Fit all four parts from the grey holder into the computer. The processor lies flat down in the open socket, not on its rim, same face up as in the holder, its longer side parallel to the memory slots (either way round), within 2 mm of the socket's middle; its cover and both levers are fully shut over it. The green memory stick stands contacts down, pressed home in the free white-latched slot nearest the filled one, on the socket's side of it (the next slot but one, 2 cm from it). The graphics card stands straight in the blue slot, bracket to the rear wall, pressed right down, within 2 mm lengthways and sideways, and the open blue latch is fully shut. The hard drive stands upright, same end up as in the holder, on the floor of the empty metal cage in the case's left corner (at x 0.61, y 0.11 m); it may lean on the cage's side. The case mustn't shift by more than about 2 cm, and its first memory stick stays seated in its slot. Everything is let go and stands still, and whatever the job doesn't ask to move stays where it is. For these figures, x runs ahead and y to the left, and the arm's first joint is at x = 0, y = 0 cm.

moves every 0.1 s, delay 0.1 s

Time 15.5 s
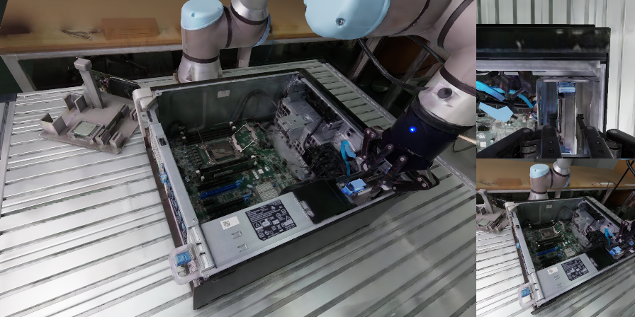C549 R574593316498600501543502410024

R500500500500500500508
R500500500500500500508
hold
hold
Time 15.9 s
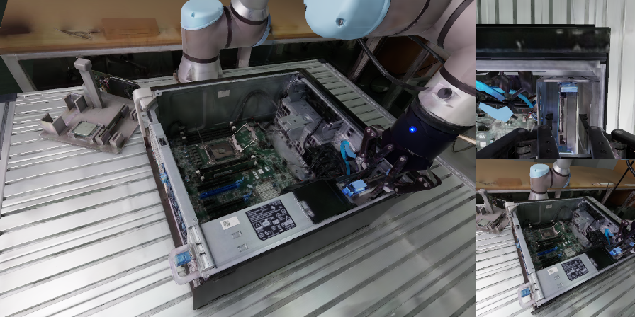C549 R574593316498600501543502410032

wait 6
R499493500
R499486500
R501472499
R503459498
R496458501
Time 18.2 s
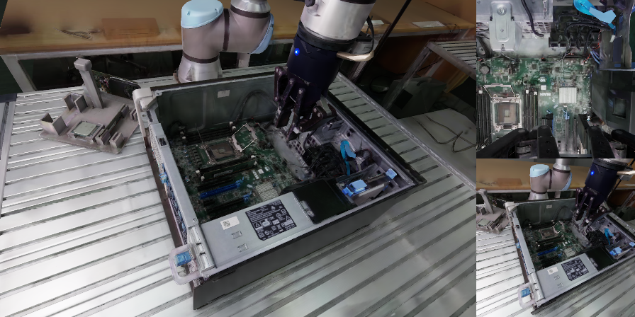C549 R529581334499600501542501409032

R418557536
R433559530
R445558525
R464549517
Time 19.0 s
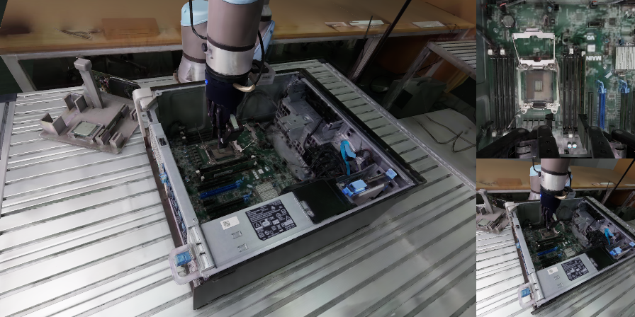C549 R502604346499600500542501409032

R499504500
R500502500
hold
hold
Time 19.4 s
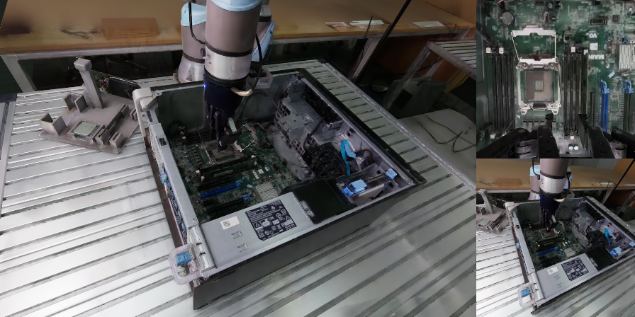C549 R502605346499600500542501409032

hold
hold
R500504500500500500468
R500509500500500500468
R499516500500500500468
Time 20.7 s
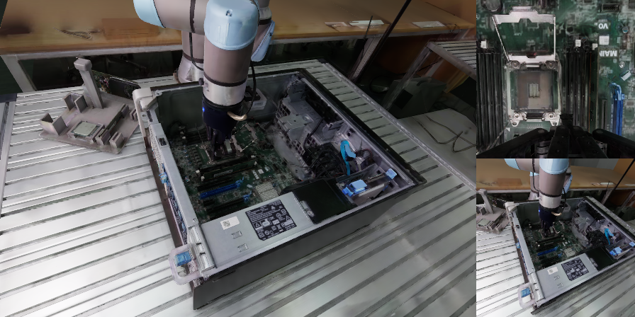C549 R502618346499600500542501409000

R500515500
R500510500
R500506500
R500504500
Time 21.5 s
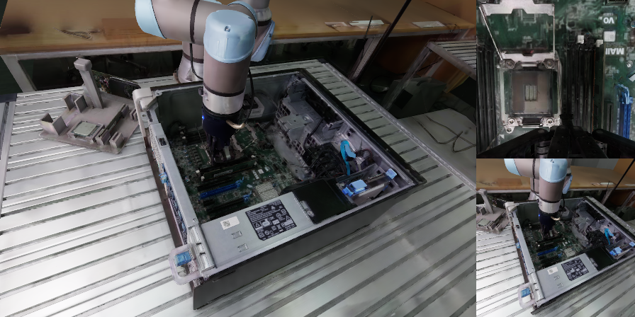C549 R501623345499600500542500409000

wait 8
R501494501500501500500
R502487501500502500500
R500468502500500500500
R497450501500496500500
R484440503500482500500
R471436507500468500500
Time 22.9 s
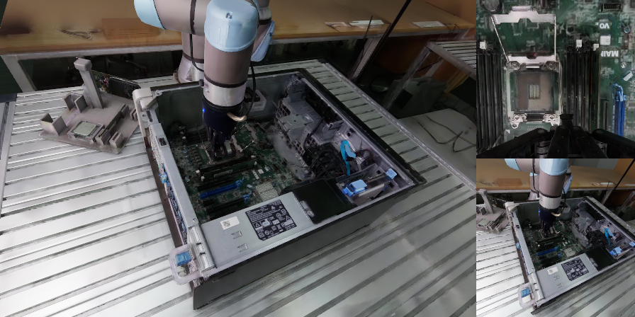C549 R501617346499600500543500410000

R457428511500452500500
R446421514500441500500
R436419517500433500500
R428419519500429500500
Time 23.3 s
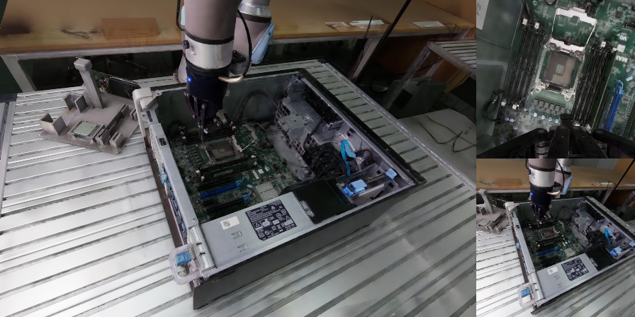C549 R492600348499600500571501429000

R416428522500427500500
R405436525500425500500
R392454529500426500500
R381470532500426500500
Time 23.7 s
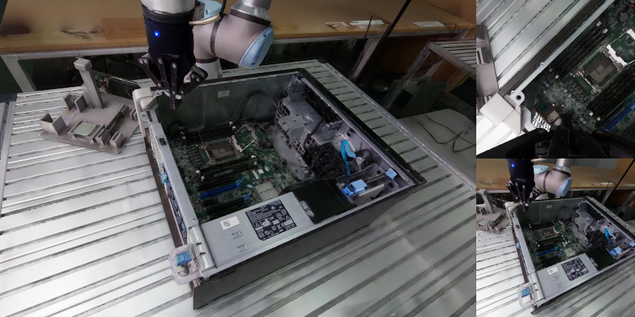C549 R476585352500600500596500474000

R375494534500421500500
R370513536500416500500
R372536536500410500500
R373554536500403499500
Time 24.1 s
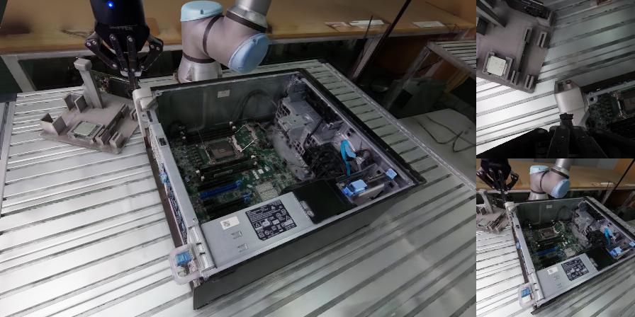C549 R455580357500600500598500520000

R381568534500401499500
R388577533500400499500
R401580530500406500500
R412580528500413500500
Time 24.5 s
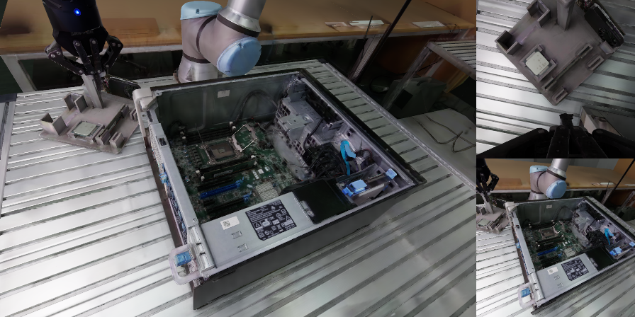C549 R435588361500600500576500565000

R430574524500429500500
R448566519500445500500
R464550514500462500500
R480533509500477500500
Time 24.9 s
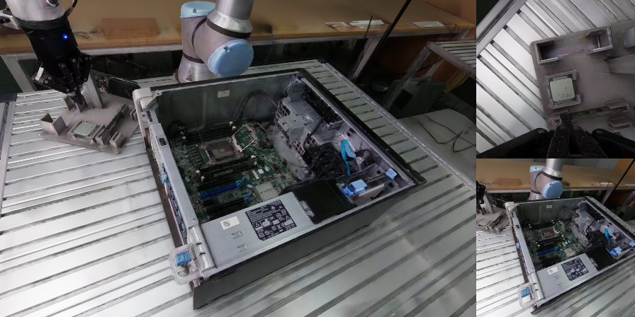C549 R420603365500600500532500595000

R490518505500488500500
R495509503500494500500
R498504502
R499502501
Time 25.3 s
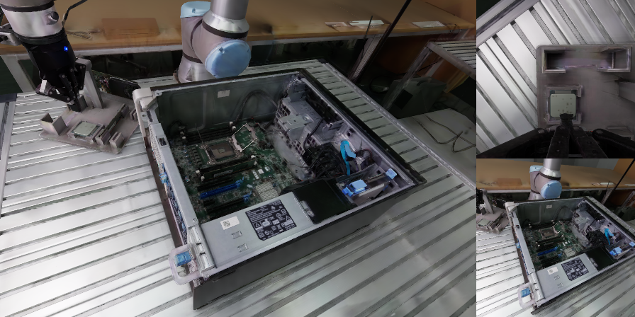C549 R416609367500600500518500598000

hold
hold
hold
hold
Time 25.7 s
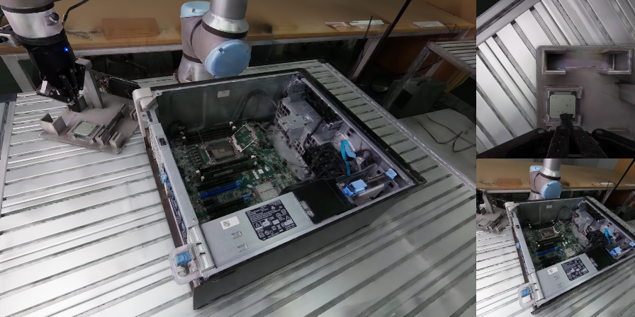C549 R416610367500600500517500599000

R500506500500501500540
R500513500500501500540
R499527500500501500540
R499539500500500500540
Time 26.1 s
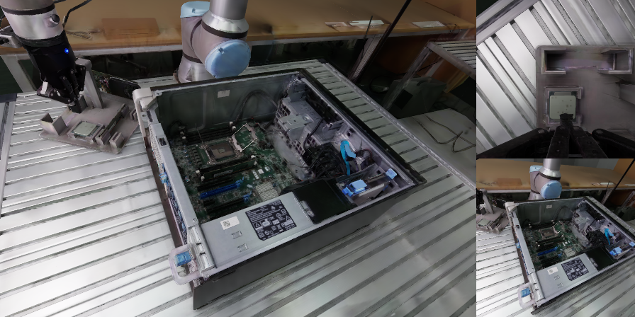C549 R416611367500600500517500599006

R499541500500500500540
R500539500500500500531
R500532500500500500517
R500525500500500500517
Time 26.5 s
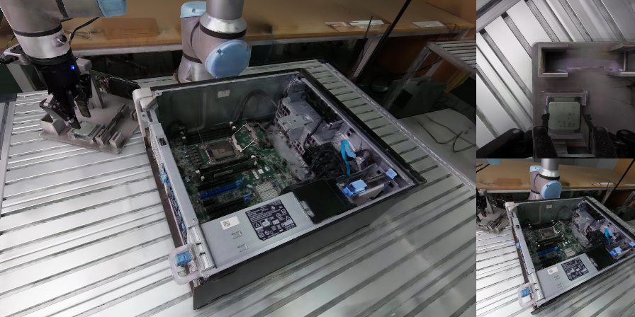C549 R415620367500600500517500598043

R500517500500500500511
R501510500
R501505500
R501503500
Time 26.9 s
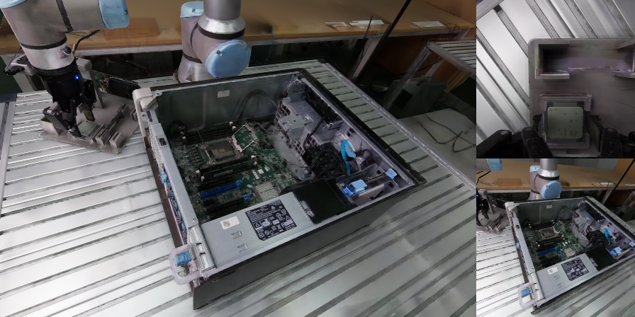C549 R415625367500600500517500598057

hold
hold
hold
hold
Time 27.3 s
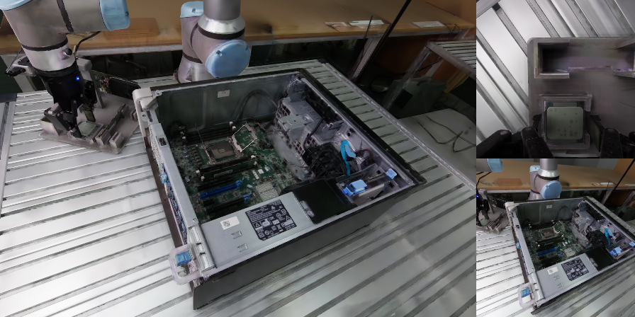C549 R416625367500600500517500598058

hold
R500499500500500500460
R500499500500500500460
R500499500500500500460
hold
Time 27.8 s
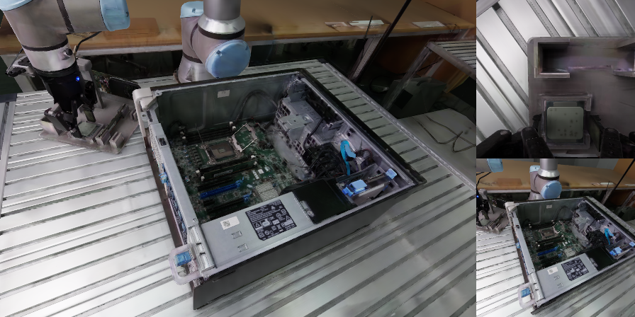C549 R416626367500600500517500598052

R499499500500500500460
R499500500500500500460
R499500500500500500460
R499500500500500500460
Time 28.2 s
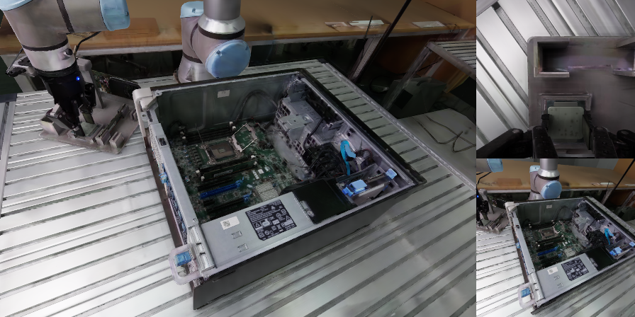C549 R416625367500600500517500598041

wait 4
R499493500500499500490
R498486500500498500490
R502465500500502500490
R506446499500506500490
R513425499500513500490
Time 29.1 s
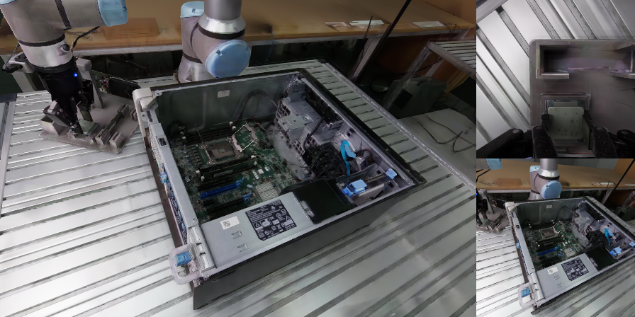C549 R415622367501600500517500599040

R518409498500519500490
R529400497500528500490
R537394497500535500490
R554400495500548501490
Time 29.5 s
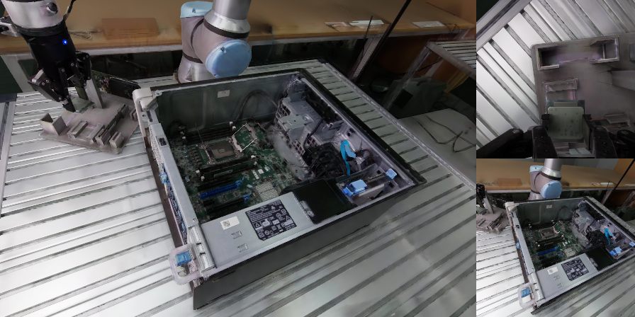C549 R419602367501600500531500595040

R568406494500558501490
R583428493500568501490
R594447492500575500490
R600470492500579500490
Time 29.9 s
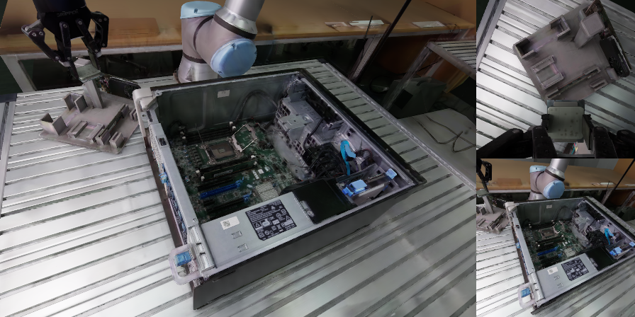C549 R433580365500600500569500572040

R604486491500582500490
R586494493500568500490
R593499493500572500490
R596501493500575500490
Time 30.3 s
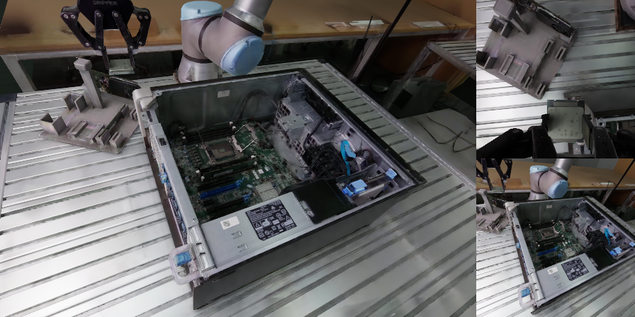C549 R453574363500600500596500527040

R580501495500562500490
R585500494500566500490
R568500496500553500490
R573498495500557500490
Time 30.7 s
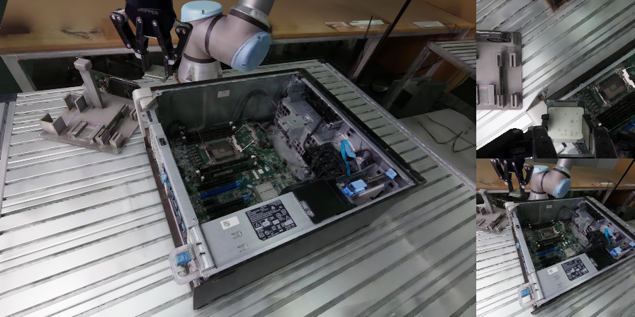C549 R471574361500600500597500478040

R558499496500545500490
R565510495500550500490
R570521494500555500490
R568546494500553501490
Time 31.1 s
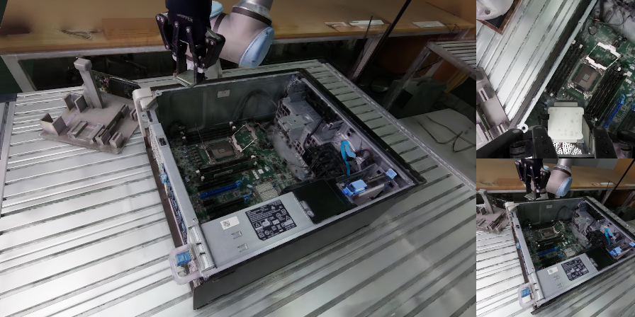C549 R487575360500600500580500439040

R565568495500550500490
R549587497500538500490
R533599499500526500490
R518597501500514500490
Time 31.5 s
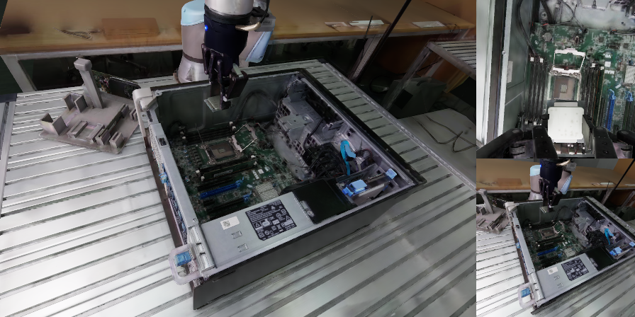C549 R502589358500600500549500413040

R508591502500506500490
R503574503
R501558503
R500540503
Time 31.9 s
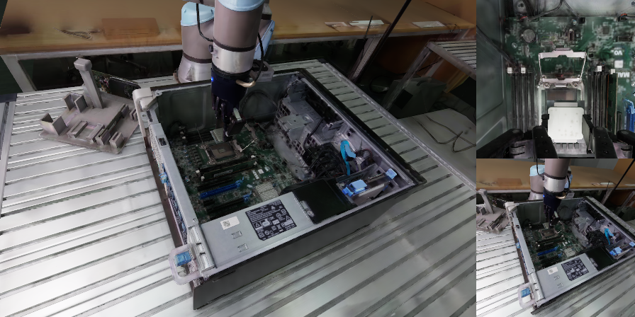C549 R505611358500600500541500409040

R500526502
R500517502
R500512501
R500508501
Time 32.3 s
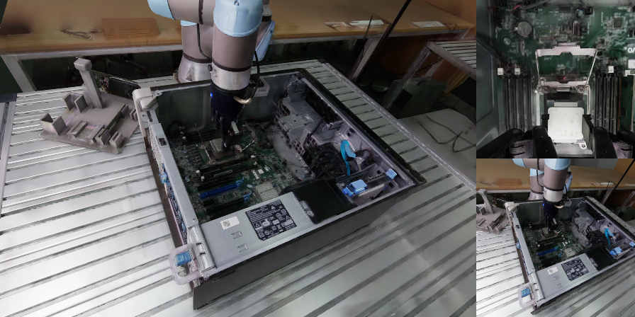C549 R505618358500600500542500409040

R500505501
R500503501
hold
hold
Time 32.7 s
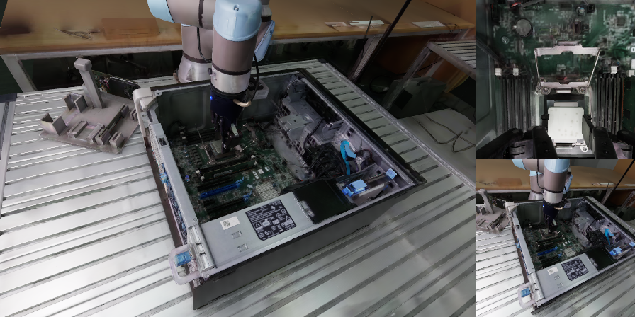C549 R505620358500600500542500409040

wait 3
R501500500
R501501500500499500490
R501503500
R501504500
R501505500
R500506500
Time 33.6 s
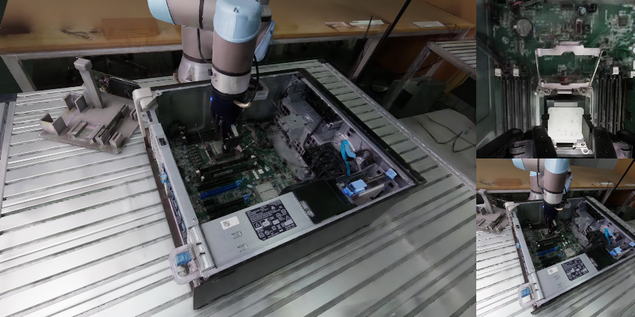C549 R505621359500600500542500409040

R500505500
R500504500
R500503500
hold
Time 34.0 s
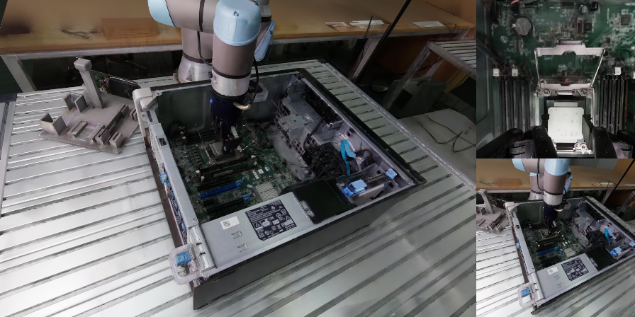C549 R505622359500600500542500409040

hold
hold
hold
R500500500500500500514
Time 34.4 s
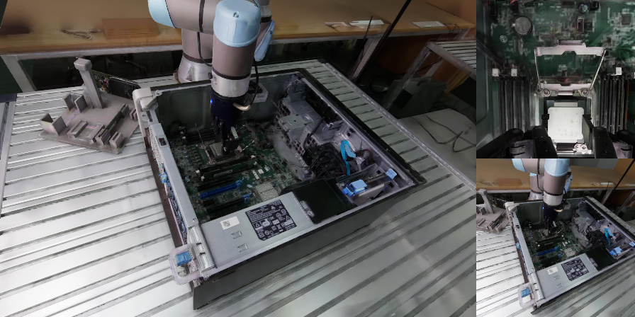C549 R505622359500600500542500409040

hold
hold
hold
hold
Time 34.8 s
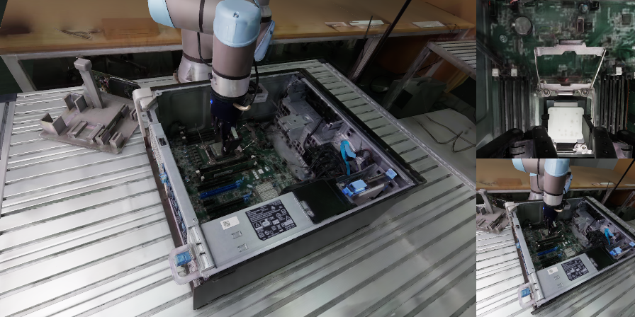C549 R505622359500600500542500409047

R500500500500500500490
R500500500500500500490
R500500500500500500490
hold
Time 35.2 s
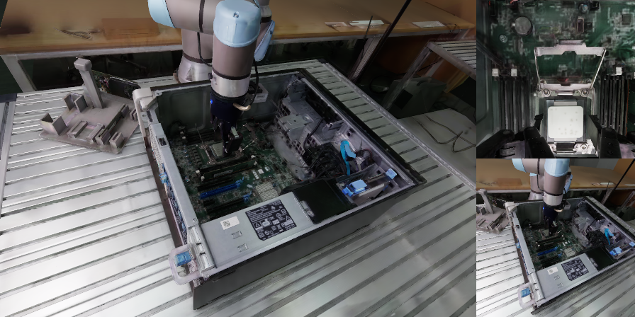C549 R505622359500600500542500409051

hold
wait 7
R500494500
R501488500
R504476502
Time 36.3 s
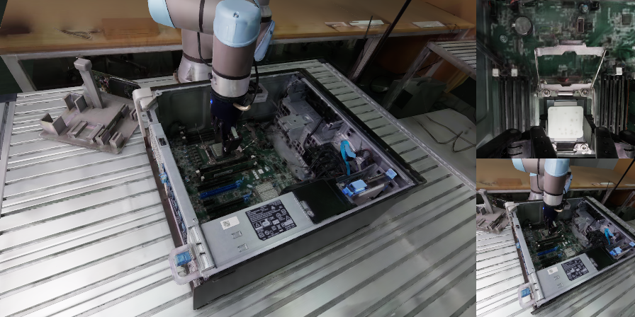C549 R505622359500600500542500409044

R507466502
R508466503
R508469503
R506478502
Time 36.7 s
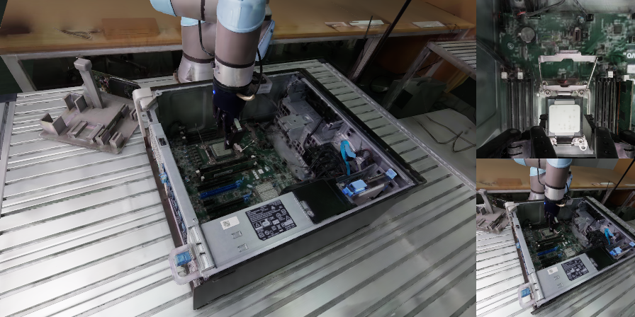C549 R506616359500600500542500409044

R504486501
R502492500
R501496500
R500498499
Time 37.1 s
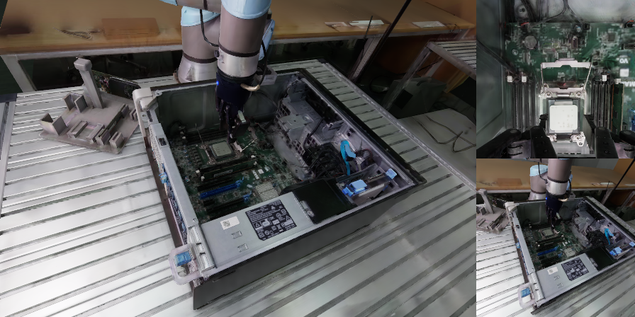C549 R507611360500600500542500409044

hold
hold
hold
hold
R505498503500501500460
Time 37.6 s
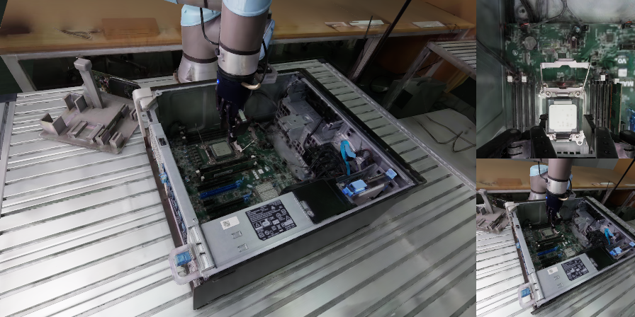C549 R507611360500600500542500409044

R511494506500501500460
R529486514500501501460
R545479522
R556478527500500501466
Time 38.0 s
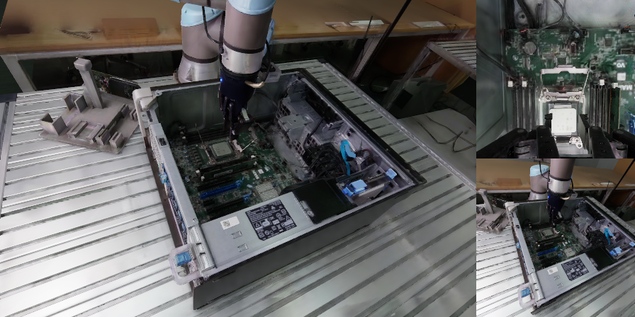C549 R510610361500600500542500409026

R562480530500500500482
R555495527
R547510523
R532521516
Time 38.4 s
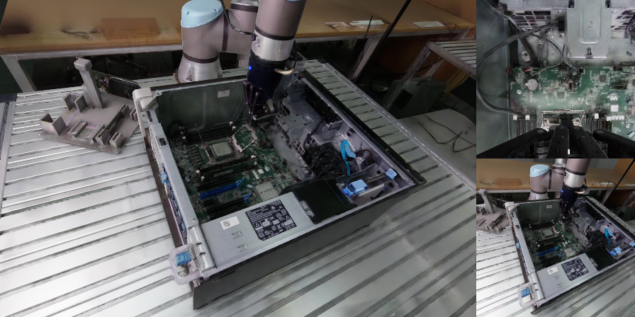C549 R524605367499600500542500409001

R520529510
R503524503
R490517497
R485504495
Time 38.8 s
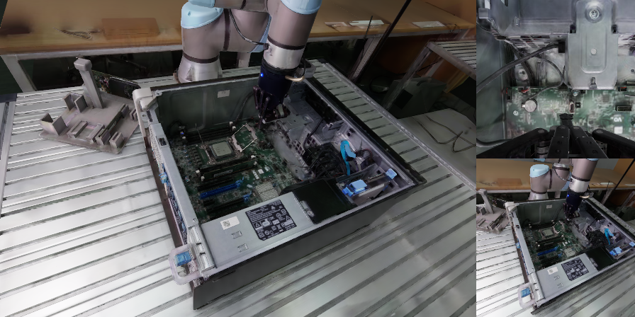C549 R529611369499600500542500409000

R483493493
R477482491
R471475488
R461478482
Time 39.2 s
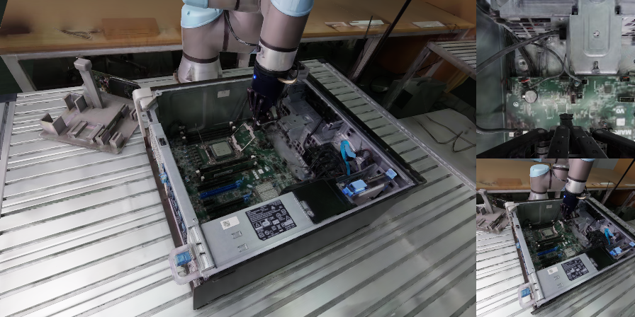C549 R525610368499600500542500409000

R453483478
R447495476
R444504474
R444517475
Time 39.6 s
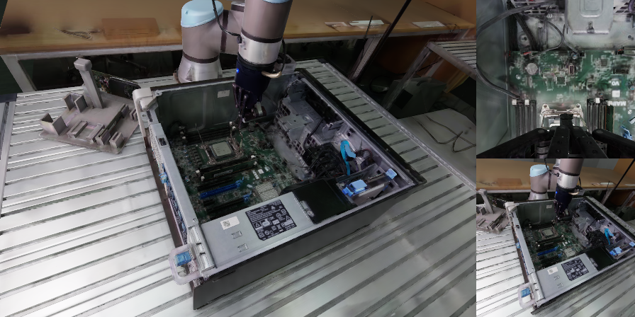C549 R514606363499600500542500409000

R446526475
R456535482
R467540487
R479537492
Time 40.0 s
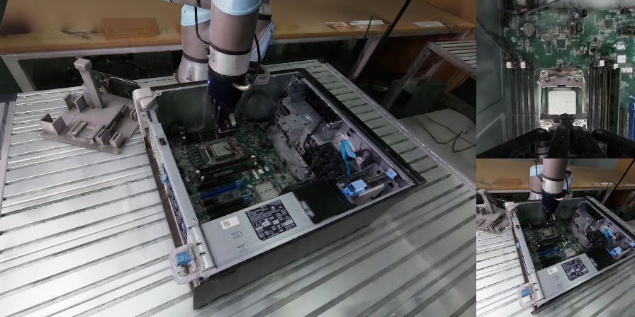C549 R502611357499600500542500409000

R489532496
R495525499
R499519501
R500513501
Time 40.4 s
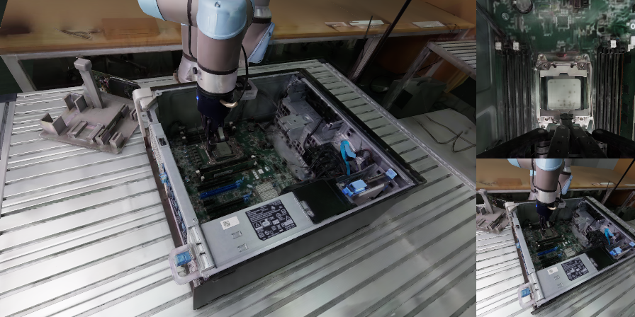C549 R498619355499600500542500409000

R501508501
R501505501
R501503501
hold
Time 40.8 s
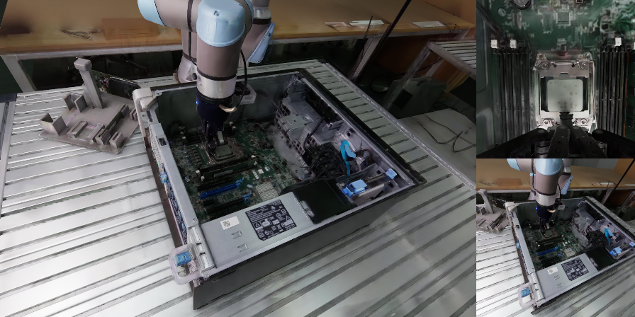C549 R498622355499600500542500409000

hold
R501501502
R501501502
R501501502
R501501502
R501501502
R501501502
R501501502
R501501502
R501501502
R501493502500500499500
R502485502499500499500
R492478500504500501500
